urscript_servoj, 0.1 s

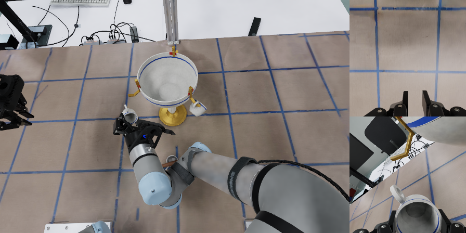R joints 135 -59 118 -217 -108 53, 465 155 190, 84 39 -38, 5 -75 -66, 56. L joints -63 -78 -105 -87 90 116, 421 431 305, 0 0 -100, -100 0 0, 22. Camera 170 -36 814, 42 4 -91, -3 -100 -5
servoj([2.3586, -1.0213, 2.0519, -3.7811, -1.8914, 0.9276]) # right
rq_move(91) # right
servoj([-1.0987, -1.3529, -1.8343, -1.5167, 1.5706, 2.0260]) # left
rq_move(192) # left

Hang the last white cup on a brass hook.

servoj([2.3581, -0.9858, 1.9564, -3.8557, -1.9001, 1.0919]) # right
rq_move(208) # right
rq_move(191) # left
